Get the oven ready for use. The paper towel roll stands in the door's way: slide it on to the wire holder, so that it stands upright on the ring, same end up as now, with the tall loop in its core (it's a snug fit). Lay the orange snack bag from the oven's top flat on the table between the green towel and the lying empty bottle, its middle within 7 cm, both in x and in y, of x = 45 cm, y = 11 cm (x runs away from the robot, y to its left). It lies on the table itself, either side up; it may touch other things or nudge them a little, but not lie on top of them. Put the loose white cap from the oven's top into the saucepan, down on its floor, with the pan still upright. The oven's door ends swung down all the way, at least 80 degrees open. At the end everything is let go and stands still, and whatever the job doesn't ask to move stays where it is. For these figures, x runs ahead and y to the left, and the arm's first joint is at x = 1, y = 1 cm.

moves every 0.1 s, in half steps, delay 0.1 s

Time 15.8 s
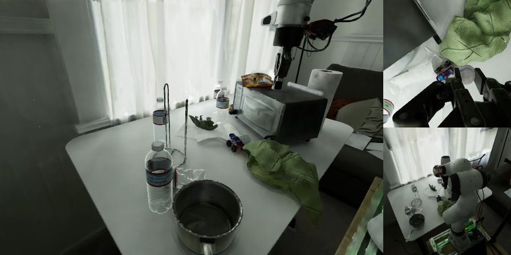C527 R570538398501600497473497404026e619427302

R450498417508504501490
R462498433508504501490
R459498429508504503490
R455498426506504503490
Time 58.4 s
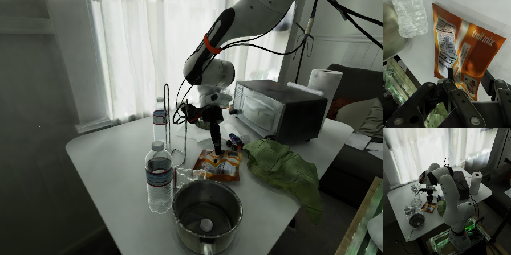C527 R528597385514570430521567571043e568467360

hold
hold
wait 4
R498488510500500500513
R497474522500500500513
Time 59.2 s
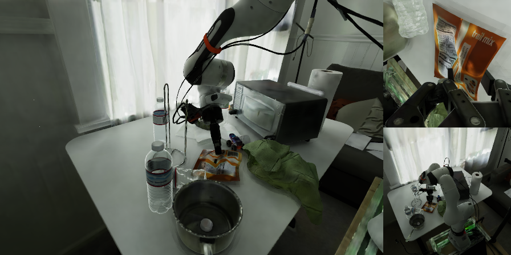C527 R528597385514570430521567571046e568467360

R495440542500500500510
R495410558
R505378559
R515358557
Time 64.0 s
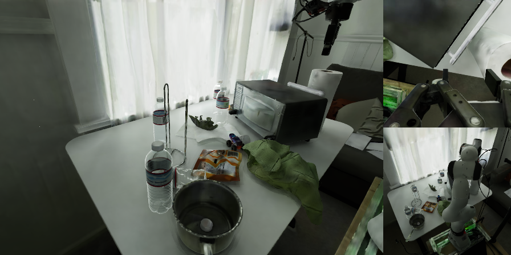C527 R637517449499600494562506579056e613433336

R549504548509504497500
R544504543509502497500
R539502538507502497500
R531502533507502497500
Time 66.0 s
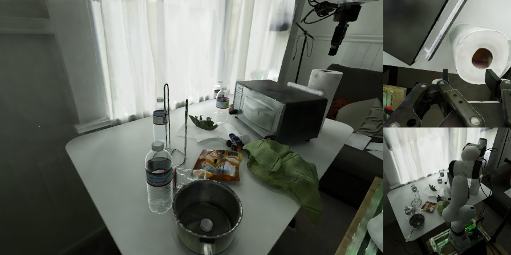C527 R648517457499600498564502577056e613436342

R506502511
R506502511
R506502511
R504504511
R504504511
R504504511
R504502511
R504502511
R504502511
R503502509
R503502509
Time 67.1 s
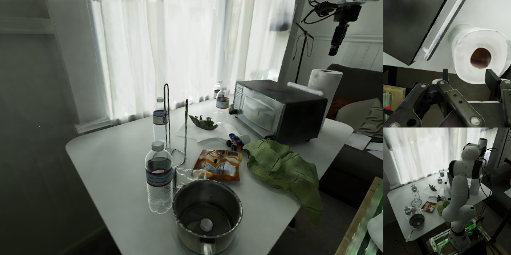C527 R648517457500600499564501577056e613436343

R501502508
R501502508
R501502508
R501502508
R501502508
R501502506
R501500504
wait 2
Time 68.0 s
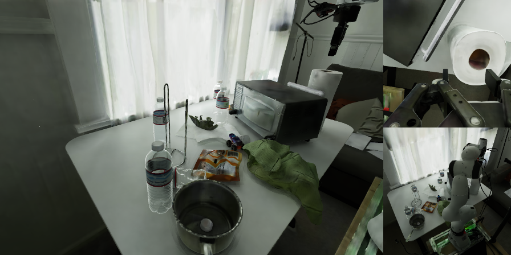C527 R649517458500600499564501577056e613436343

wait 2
R500530502
R498560502
R498566502
R496578497
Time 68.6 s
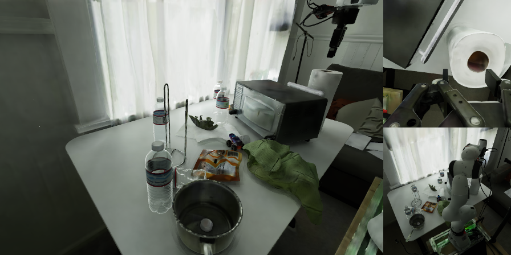C527 R649522459500600500564500577056e613437345

R497574493
R495562491
R496552489
R496544489
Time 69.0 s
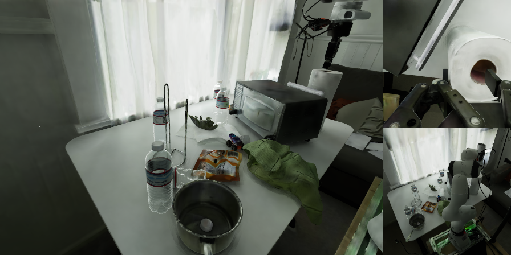C527 R649532460501600499564500577056e612439348

R496538489
R496526489
R496522489
R496520489
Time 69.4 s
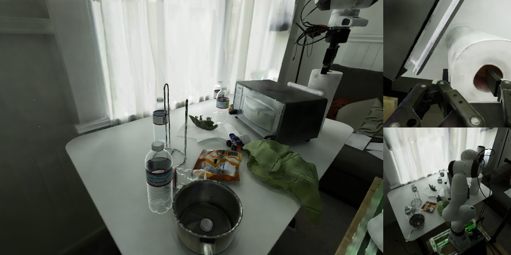C527 R649536460500600499564500577056e612439349

R496522489
R496524489
R496526489
R495522491
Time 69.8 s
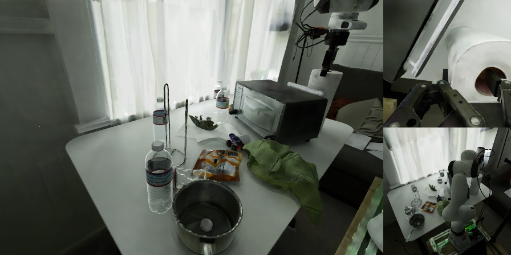C527 R649539460500600499564500577056e612440350

R495516491
R495510491
R496506489
R496504489
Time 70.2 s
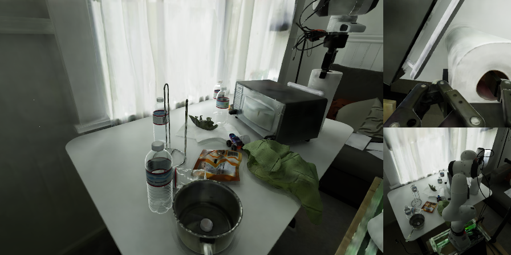C527 R649541460500600499564500577056e612440350

R494502489
R493500491
R493500491
R495500491
R495500491
R495500491
R495500491
R495500491
R495498491
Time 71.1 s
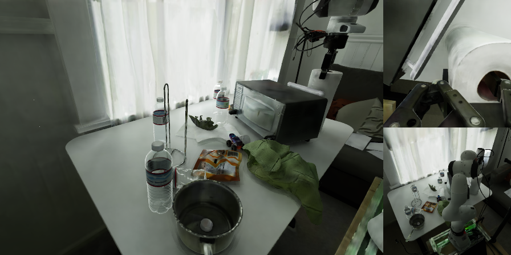C527 R649541460500600499564500577056e612440350

R495496491
R495494493
R495494493
R495494493502498500460
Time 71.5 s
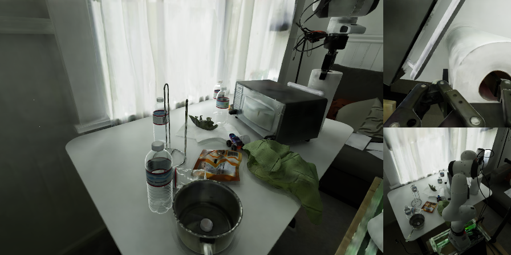C527 R649542459500600499564501577056e612440350

R495494495502498500460
R495494493502500500460
R495494493500500500460
R495494495500500500466
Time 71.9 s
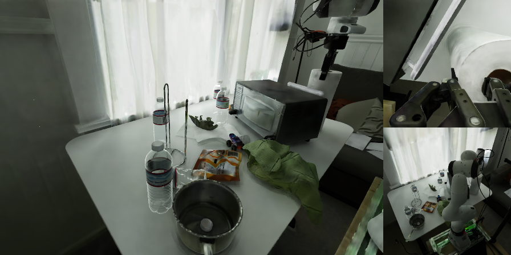C527 R649542459500600500564500577032e612440350

R497496495500500500468
R497494495500500500468
R497494495500500500468
R497494495
R497494495
R497494495
R497494495
R497494495
R496494497
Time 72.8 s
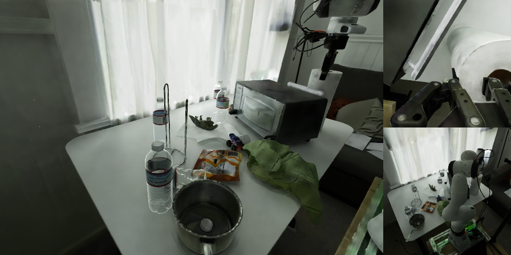C527 R648542459500600500564501577032e612440349

R498496498
hold
hold
hold
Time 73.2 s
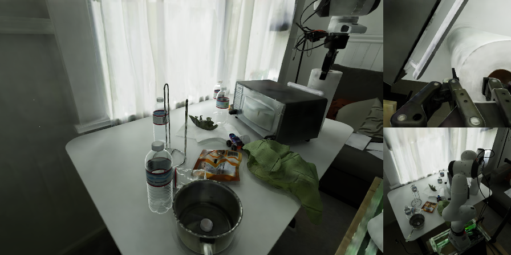C527 R648541459499600500564501577032e612439348

hold
R500468502
R502438500
R502394500
R506360499
R509338497
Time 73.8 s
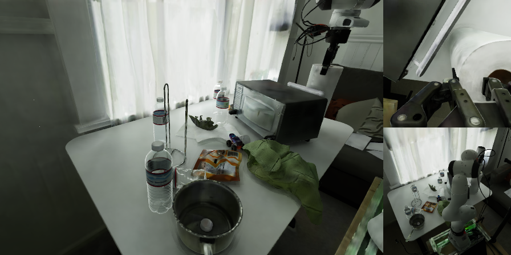C527 R647531459498600501563500578032e613437345

R509332497497504495490
R510334500497504495490
R510338502495504493490
R510342504493504493490
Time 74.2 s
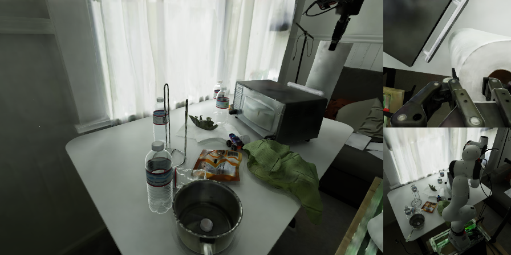C527 R647505458497600503562500578032e614435341

R511344506493504493490
R501356506493504493490
R491368509495504491490
R464410509495492491490
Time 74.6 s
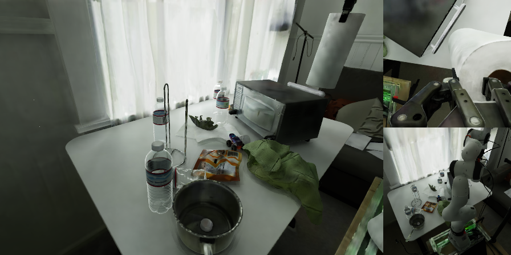C527 R646481456497600502562500579032e615435340

R440444507495480493490
R433472504493474493490
R423488498493470493490
R421492490493468493490
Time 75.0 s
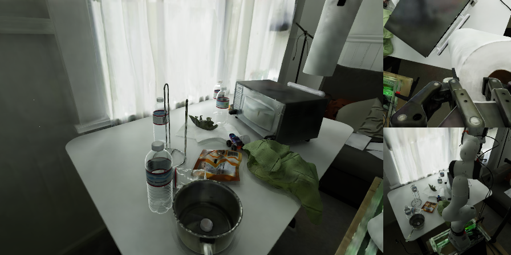C527 R636473456497600502553500585031e613435341

R416494483495468493490
R436494480495474493490
R435496476497474495490
R432498471497472495490
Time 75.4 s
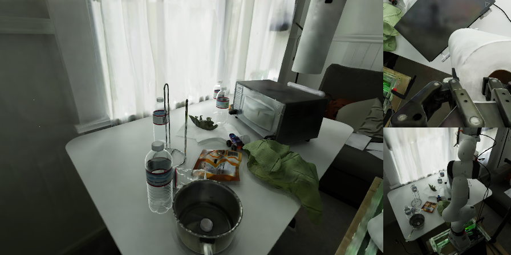C527 R623471455498600502540499592031e611434339

R420500467497468495490
R435502474497474495490
R433502475497474495490
R433502475497472495490
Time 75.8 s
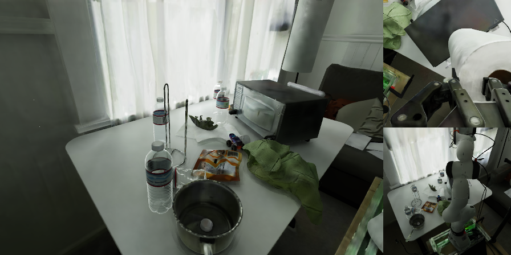C527 R611470451498600501527499596031e610432335

R423502474497468495490
R439504478497474495490
R437502476497474493490
R435502474499472494490
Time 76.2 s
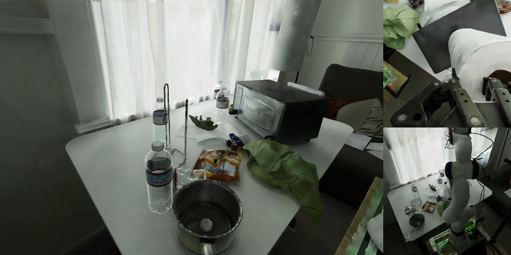C527 R599469448498600501513499599031e609431332

R425502472499468494490
R443502477499476496490
R441504477499474496490
R439504476499472496490
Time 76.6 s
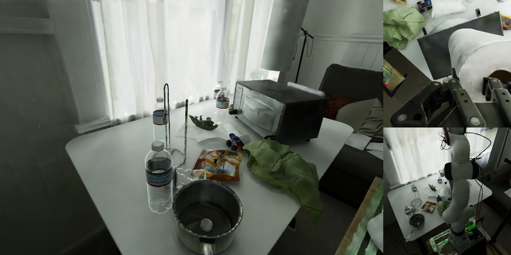C527 R588468445498600501499499600031e608431330

R429504475499468494490
R444504481499476494490
R443504479499474494490
R441504479499472494490
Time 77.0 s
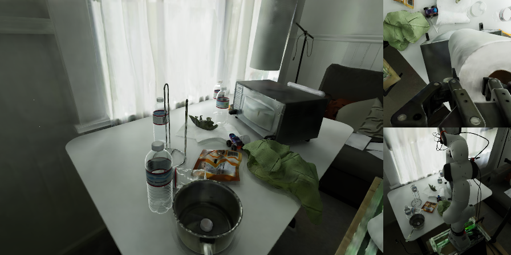C527 R576468441498600501484499599031e606430329

R431504473499468494490
R449504480499476494490
R447506478499476494490
R443506475497472493490
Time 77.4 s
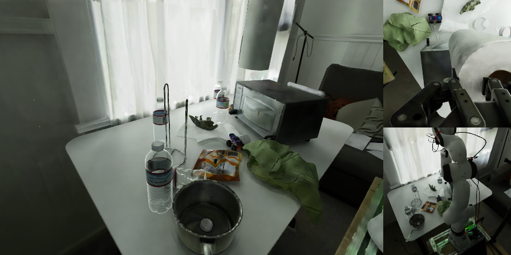C527 R565467437498600501471498596031e605430328

R432506471497468493490
R451506478499476494490
R447504478499476494490
R445504477499472494490
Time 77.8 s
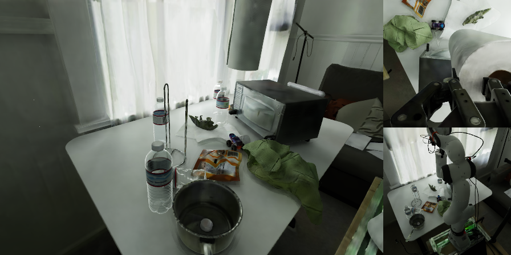C527 R554467433497600500458499591031e603430327

R433502473499468494490
R450502482499476494490
R448502482499476494490
R444502481499472494490
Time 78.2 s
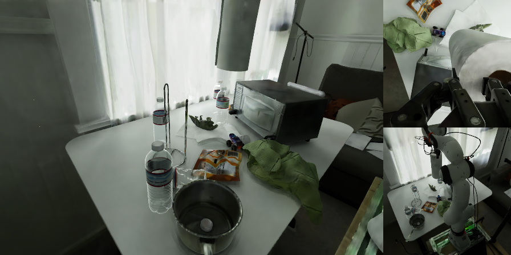C527 R544467427497600500445498584031e602430326

R433502477499468494490
R423502474499466494490
R417504473499466492490
R419504475499466492490
